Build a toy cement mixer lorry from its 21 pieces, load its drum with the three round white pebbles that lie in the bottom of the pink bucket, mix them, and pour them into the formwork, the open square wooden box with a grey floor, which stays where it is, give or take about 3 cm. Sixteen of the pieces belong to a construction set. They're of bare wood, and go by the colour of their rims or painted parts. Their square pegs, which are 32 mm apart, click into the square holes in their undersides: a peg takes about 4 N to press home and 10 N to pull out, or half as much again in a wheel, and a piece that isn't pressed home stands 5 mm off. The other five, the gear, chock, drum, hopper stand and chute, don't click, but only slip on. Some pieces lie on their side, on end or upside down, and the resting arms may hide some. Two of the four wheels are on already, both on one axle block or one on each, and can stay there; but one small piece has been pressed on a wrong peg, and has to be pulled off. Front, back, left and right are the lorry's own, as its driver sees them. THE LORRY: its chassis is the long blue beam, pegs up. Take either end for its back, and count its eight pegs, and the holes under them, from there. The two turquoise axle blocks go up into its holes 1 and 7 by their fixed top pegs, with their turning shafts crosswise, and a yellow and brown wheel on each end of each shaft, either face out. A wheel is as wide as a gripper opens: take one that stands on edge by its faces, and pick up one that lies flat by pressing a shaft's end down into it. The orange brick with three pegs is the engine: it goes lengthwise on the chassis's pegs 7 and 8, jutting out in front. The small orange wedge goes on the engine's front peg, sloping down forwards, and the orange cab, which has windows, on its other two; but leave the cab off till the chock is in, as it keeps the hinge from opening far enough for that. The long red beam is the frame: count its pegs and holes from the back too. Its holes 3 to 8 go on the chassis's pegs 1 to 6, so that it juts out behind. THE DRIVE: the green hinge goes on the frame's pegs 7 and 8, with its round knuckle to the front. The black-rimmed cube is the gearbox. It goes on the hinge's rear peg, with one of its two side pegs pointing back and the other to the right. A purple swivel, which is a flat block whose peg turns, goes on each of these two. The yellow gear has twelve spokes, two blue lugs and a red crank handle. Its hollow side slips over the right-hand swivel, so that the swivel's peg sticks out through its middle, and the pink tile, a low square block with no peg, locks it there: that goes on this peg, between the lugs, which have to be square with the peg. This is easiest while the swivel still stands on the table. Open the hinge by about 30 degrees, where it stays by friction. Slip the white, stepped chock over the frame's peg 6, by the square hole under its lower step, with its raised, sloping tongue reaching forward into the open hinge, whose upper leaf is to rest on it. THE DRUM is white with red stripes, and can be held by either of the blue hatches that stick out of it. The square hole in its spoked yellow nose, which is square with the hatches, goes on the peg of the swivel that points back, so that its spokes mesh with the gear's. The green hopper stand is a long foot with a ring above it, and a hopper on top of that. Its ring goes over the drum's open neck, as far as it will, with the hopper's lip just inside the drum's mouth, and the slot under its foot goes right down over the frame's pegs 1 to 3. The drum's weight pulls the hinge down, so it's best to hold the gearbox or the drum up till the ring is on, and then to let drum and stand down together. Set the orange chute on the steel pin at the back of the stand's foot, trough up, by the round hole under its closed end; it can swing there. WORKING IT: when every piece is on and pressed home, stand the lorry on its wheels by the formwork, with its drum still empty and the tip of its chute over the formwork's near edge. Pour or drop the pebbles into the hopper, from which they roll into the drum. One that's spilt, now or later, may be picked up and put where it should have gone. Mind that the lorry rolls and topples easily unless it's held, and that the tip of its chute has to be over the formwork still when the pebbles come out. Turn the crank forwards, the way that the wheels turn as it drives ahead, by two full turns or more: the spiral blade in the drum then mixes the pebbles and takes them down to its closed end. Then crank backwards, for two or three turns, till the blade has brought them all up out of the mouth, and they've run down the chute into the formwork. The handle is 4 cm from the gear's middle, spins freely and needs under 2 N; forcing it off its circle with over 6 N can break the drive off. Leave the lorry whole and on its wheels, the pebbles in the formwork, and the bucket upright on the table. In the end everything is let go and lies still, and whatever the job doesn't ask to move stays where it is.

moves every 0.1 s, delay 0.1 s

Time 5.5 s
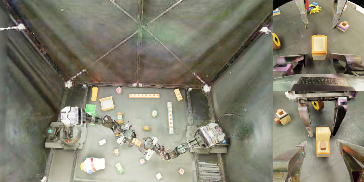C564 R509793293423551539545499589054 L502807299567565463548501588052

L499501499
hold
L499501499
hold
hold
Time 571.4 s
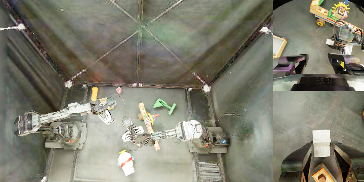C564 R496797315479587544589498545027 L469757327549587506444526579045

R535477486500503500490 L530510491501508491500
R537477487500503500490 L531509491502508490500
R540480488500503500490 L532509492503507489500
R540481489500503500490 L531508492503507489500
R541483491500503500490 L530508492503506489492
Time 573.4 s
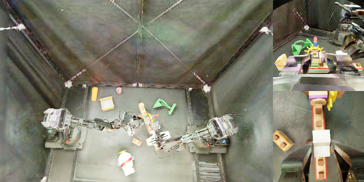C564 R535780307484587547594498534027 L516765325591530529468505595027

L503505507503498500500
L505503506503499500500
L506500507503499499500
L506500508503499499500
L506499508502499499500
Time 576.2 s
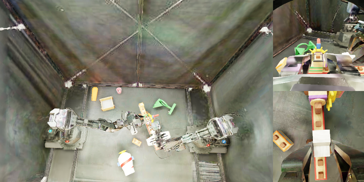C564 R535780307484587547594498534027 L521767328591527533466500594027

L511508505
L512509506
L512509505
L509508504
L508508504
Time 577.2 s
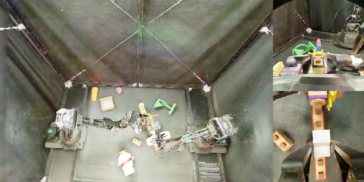C564 R535780307484587547594498534027 L527770331591527533466500594027

L504506501
L503505501
L502504501
L502505502
L502505501
L502504501
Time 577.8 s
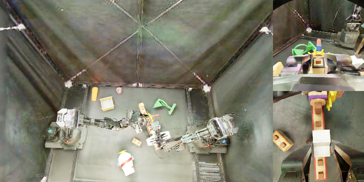C564 R535780307484587547594498534027 L528771331591527533466500594027

L501502501
hold
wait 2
L500501501
L499503501
L499504501
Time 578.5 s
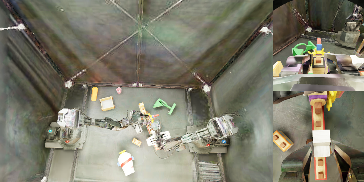C564 R535780307484587547594498534027 L528772332590527533466500594027

L499505501
L499505500
L499505500
L498506500
L498507500
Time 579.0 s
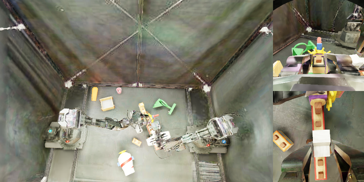C564 R535780307484587547594498534027 L529773332591527533466500594027

L498507500
L497508500
L497506500
L497506500
L497505499
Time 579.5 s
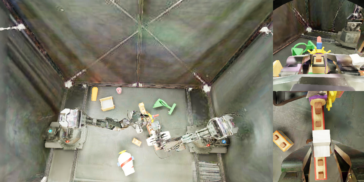C564 R535780307484587547594498534027 L529774332591526533466500594027

L497506500
L497506500
L496506500
L497505500
L497505500
L498504500
L500500500500500500500
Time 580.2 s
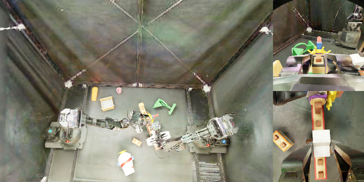C564 R535780307484587547594498534027 L529774332591526533466500594027

L500500500
hold
hold
L500499500
L500497501
L501497501500500500473
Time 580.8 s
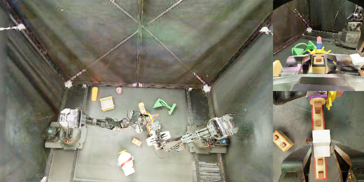C564 R535780307484587547594498534027 L529774332591526533466500594027

L500497500500500500473
L500498500500500500486
L500498498500500500489
L501497498500500500489
L501497499500500500489
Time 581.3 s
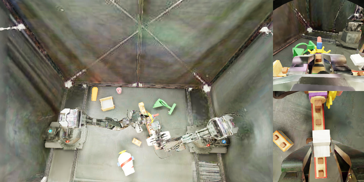C564 R535780307484587547594498534027 L528774333591526534465500594012

L501498498
L501498498
L501498498
L501498497
L501498498
L501498498
L501498498
L501498498
L501498497
L501498498
L500497500494501498490
L498495503488501496490
L497494507484500494490
L497493510484499494490
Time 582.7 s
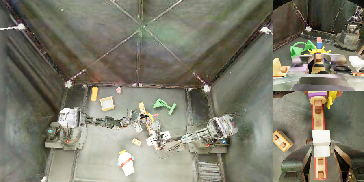C564 R535780307484587547594498534027 L528773333592526529466513593012

L496493510484499494490
L496493511484499494490
R494504513 L496493511485500494490
R487508526 L497494510486500495490
R487509530 L497494509490500496490
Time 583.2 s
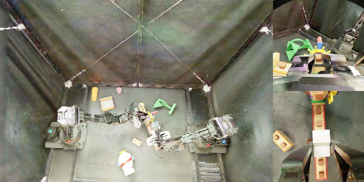C564 R533780309483587547594499535027 L527771337594524523468540586012

R489510530 L497496509490499496490
R489509525 L497497509488499495490
R491508518 L497497508491499496490
R492506517 L497498509491500497490
R493506514 L498498509490500497490
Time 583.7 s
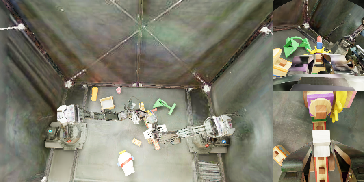C564 R530783319484587547594499535027 L526770339595522520471555578012

R493505515 L498499508491500496490
R495505511 L498500504495500498490
R495503509 L499500503496500498490
R495503509 L499500504495500498490
R495504511 L499500504494500498490
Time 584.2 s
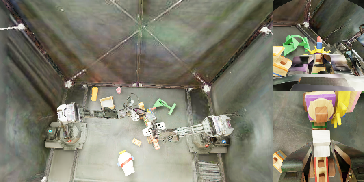C564 R529784322484587547594499535027 L525770342596520518473565571012

R495504512 L499501504494500498490
R495504511 L499500503494500497490
R495503509 L500501502496500498490
R496503505
R497503504
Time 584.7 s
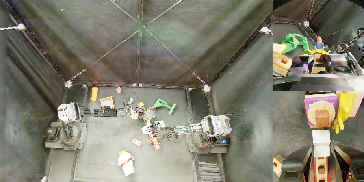C564 R528785325484587547594499534027 L524770343597518517475571566012

R497502503
R498502503
R498502503
R498501503
R499501502
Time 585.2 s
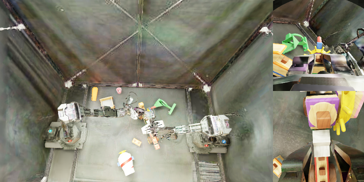C564 R528786326484587547594498534027 L525770343597518517475571566012

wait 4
R500501502
R499503503
R500504504
R501504503
R500503501
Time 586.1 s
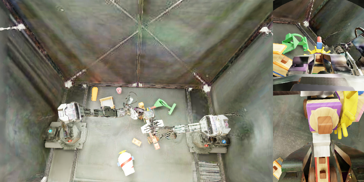C564 R527786327484587547594499534027 L525770343597518517475571566012

R502504501500501499490
R501503500
R502502500
R501501501
hold
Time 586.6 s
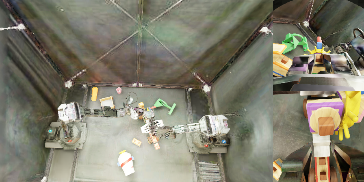C564 R527787327485587547594498534027 L525770343597518517475571566012

hold
R501501500
R501502500
R501502500
R501502501
R502505501
R501506501
R502508500
R503508500
R504509500
R500500500500500500490
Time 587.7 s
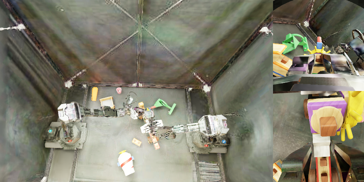C564 R526788327484587547594499534027 L524770343597518517475571566012

R500500500
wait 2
R501499499
R501496498
R502496498
R502496498
R501497499
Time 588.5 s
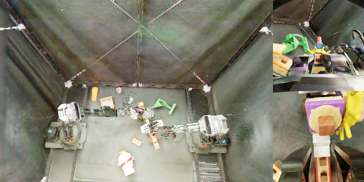C564 R527788327485587547594499533027 L524770344597518517475571566012

R500498500
R501499500
R501499501 L500501498
hold
R502499500 L500501498
R503499501
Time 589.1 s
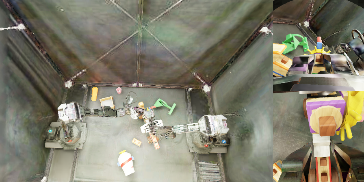C564 R526788328484587547594499533027 L524770344597518517475571566012

R503500501
R502499500
R502499500
R501498500
hold
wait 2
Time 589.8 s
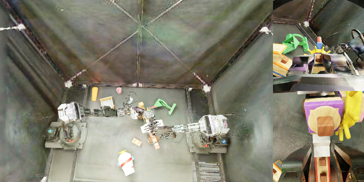C564 R527788328484587547594499534027 L524770343597518517475571566012

hold
hold
R501501500
R501501499
R501502499
R500502500
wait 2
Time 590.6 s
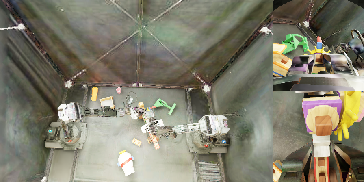C564 R527788328484587547594499534027 L524770343597518517475571566012

hold
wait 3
R500502499
R500503500
R499503499
R500504500
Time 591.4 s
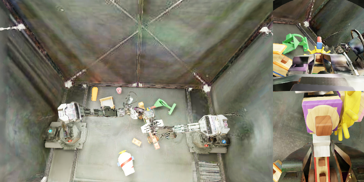C564 R527788328484587547594499534027 L524770343597518517475571566012

R500506500
R500507499
R501509499
R500500500500500500490
R500500500
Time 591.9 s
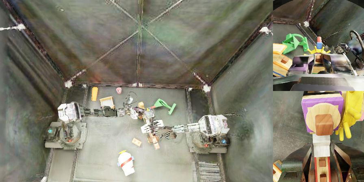C564 R527789328483586547594500534027 L524770343597518517475571566012

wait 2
R500501499
R500503499
R500505500
R500506500
R501506500
R501505501
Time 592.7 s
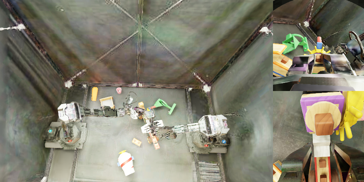C564 R527790328482586547594501534027 L524770343597518517475571566012

R501504501
R501504500
R500504500
R500504500
R501503500
hold
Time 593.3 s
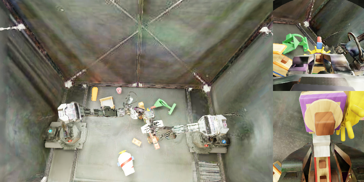C564 R527791328483586547594500534027 L524770343597518517475571566012

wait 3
R501500500500500500515
R500499499500500500515
R501500498500500500513
hold
R501489493
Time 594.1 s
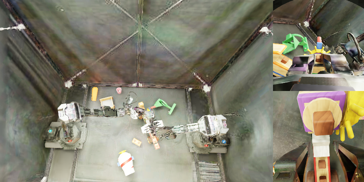C564 R527791328483586547594500533040 L524770343597518517475571566012

R502480488
R499474483499496500500
R494470481498492500500
R489473479497487498500
R486477477496484496500
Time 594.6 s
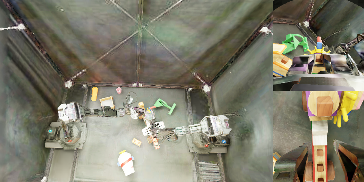C564 R528786322485588545591495540040 L524770343597518517475571566012

R484482475495482496500
R483485474495481497500
R482490474495480497500
R482493474496480497500
R482495474496480497500
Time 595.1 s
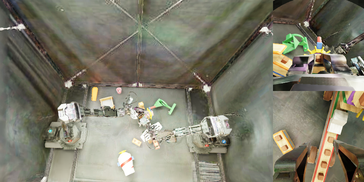C564 R524783312483592534575490566040 L524770343597518517475571566012

R482496473496479497500
R482495474495479498500
R482495473495479498500
R482494473495480499500
R483495472496479500500
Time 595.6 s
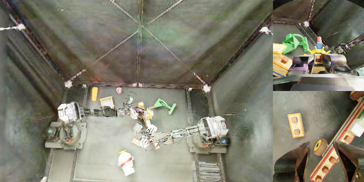C564 R519784302481596523550489586040 L524770343597518517475571566012

R483494471496479500500
R483494471496479501500
R482492471496479501500
R482492471495479502500
R483491471495479502500
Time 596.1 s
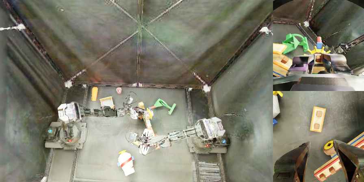C564 R514785293479597512522492597040 L524770343597518517475571566012

R484491471495479503500
R483491470496478504500
R483491470496478504500
R484496470496479504500
R484498470495479505500
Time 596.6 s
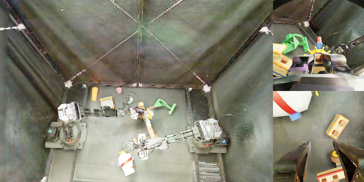C564 R509786281477597499485498599040 L524770343597518517475571566012

R484502472496482505500
R485503476496485505500
R487502480497488505500
R489497486497493505500
R490496489497496504500
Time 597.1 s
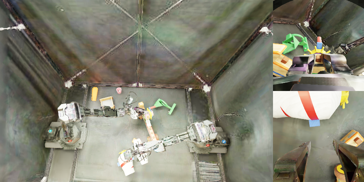C564 R506791274476597491466500594040 L524770343597518517475571566012

R490497491498497503500
R491498492498498503500
R491498492498498504500
R491497491498497504500
R492499491498497503500
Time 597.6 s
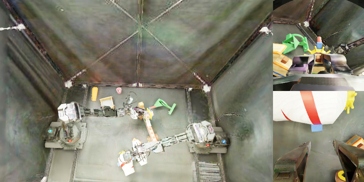C564 R504794273475596490463500593040 L524770343597518517475571566012

R493498492498498503500
R493495492498498503500
R494492494498498503500
R495492494499499503500
R494490494499499503500
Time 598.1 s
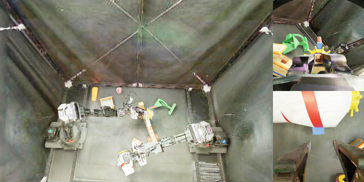C564 R504796272475596489461501592040 L524770343597518517475571566012

R495490494499499503500
R495492496
R496493497
R497494498
R499496499
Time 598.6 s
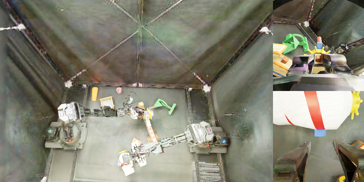C564 R503795271474596488461501592040 L524770343597518517475571566012

R499496499
R499496500
R499497500
R500497500
R500497500
R500498500
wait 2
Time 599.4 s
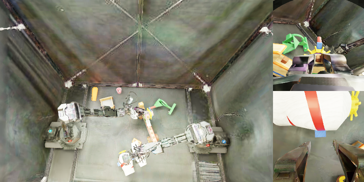C564 R503794270473596488461501592040 L524770343597518517475571566012

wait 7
R499506499
R498512499
R498511499
R499516499
R499520499
R499522499
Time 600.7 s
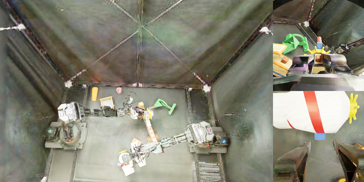C564 R501794270471595487461500592040 L524770343597518517475571566012

R500518499
R500518499
R500518498
R499519498500500498500
R498517499
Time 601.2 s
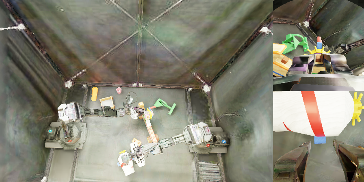C564 R500798270472595487461501592040 L524770343597518517475571566012

R500515499
R501513499
R501511500
R501512500
R502511500
R502511500
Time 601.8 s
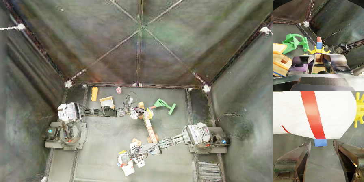C564 R500800270472595487461501592040 L524770343597518517475571566012

R501508500
R501505500
R500502500
hold
hold
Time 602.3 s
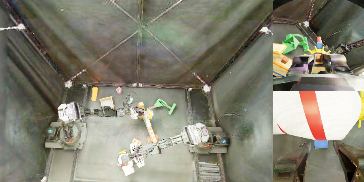C564 R500802270473595487461501592040 L524770343597518517475571566012

R500500500500500500460
R500500500500500500460
R500500500500500500474
R500500500500500500480
R500500500500500500480
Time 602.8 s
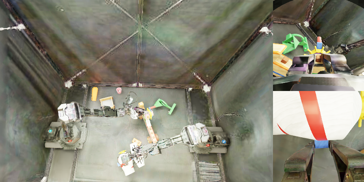C564 R500802270473595487461501592022 L524770343597518517475571566012

R500500500500500500480
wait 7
R499485501 L502499496506500502490
R499470503 L504498492511500504490
R498469503 L503499492510501504490
R497459505499502502490 L503499493509501504490
R496450507498502502490 L503500492510501504490
R496448508498502502490 L503500492510500504490
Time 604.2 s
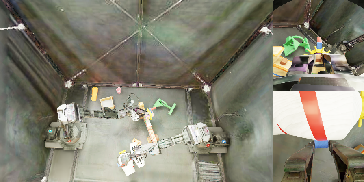C564 R501793269477596488460502592022 L525770341596521519472559576012

R498447512498503502490 L502500495506500503490
R500447513498503501490 L501499497
R502445512498503501490 L501498498
R501458510 L501498498
R503458511 L501499498
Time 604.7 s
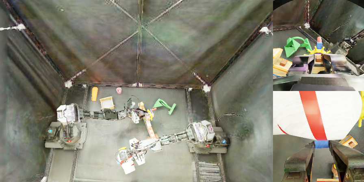C564 R502778273479597487462504592022 L526770340595522521470554578012

R505454511499502501490 L501499498
R507446513498502501490 L501499498
R505458511 L501499498
R509462515498502501490 L501499498
R514462520498502499490 L501499498
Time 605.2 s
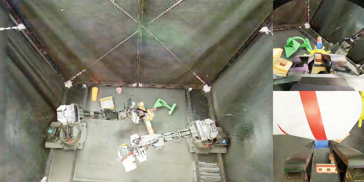C564 R504764276482597486464507593022 L526770340595522521470554578012

R516459522497502499490 L501499498
R520466528495503498490 L501499498
R524474531494503497490 L501498499
R527478534493503496490 L501499499
R532483533493503495490 L501499499
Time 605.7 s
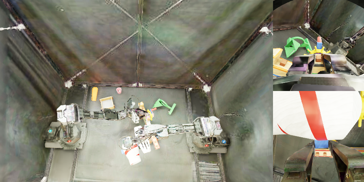C564 R511754285487597481466514593022 L526770340595522521470554578012

R534485531492503495490 L501499498
R535484529491502496490 L501498499
R525488520493502497490 L501499498
R526488517492502498490 L501499498
R531488517491501497490 L501499498
